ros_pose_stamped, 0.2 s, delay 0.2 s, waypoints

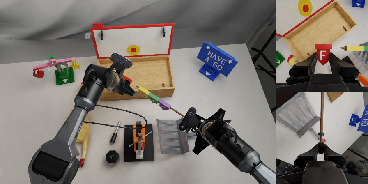R 274 -223 164, 29 -19 -94, 72 -61 34, 14. L 475 59 174, 33 -26 -91, -63 -77 -1, 35. Camera 94 30 899, 43 -4 -90, -9 -100 0
right_pose: {position: {x: 0.2740, y: -0.2233, z: 0.1636}, orientation: {x: 0.892, y: 0.417, z: 0.091, w: 0.150}}
right_gripper: {position: 0.0145}
left_pose: {position: {x: 0.4753, y: 0.0589, z: 0.1736}, orientation: {x: 0.919, y: -0.330, z: 0.205, w: 0.069}}
left_gripper: {position: 0.0351}

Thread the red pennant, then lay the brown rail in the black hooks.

right_pose: {position: {x: 0.2731, y: -0.2237, z: 0.1631}, orientation: {x: 0.892, y: 0.418, z: 0.087, w: 0.148}}
right_gripper: {position: 0.0000}
left_pose: {position: {x: 0.4708, y: 0.0553, z: 0.1779}, orientation: {x: 0.920, y: -0.329, z: 0.204, w: 0.062}}
left_gripper: {position: 0.0000}
